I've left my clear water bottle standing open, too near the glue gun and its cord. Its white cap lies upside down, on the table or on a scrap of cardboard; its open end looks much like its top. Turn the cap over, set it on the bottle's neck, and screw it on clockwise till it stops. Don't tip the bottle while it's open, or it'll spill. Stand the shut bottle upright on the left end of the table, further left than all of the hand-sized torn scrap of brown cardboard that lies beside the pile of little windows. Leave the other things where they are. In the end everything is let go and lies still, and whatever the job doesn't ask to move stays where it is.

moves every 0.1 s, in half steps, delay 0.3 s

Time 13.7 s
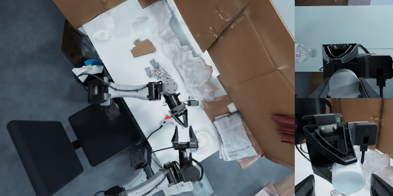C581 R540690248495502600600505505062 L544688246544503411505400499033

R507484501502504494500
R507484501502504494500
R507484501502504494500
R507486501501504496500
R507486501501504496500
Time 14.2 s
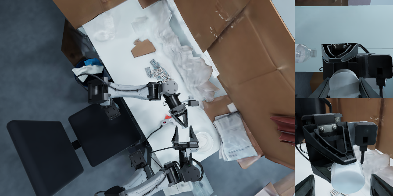C581 R540691248495502600600505505062 L544688246544503411505400499033

R507486501501504496500
R507486501501504496500
R507486501501504496500
R507486501501504496500
R507486501501504496500
R506484499501504496500
R503488500
R503490500
R503488500502502494500
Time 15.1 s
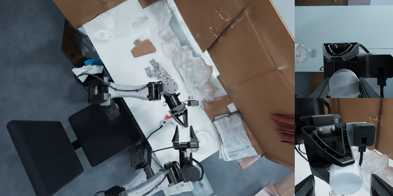C581 R541690249497502600600506503062 L544688246544503411505400499033

R500490500502502494500
R500490500
R500490500
R500490500
R500486500
R500480500
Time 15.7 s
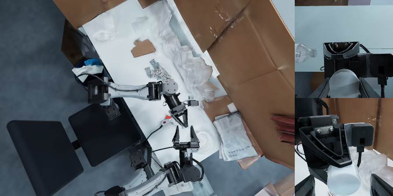C581 R541690249497502600600505503062 L544688246544503411505400499033

R500480500
R500482500
R500486500
R500488500
R498490499
R498492499
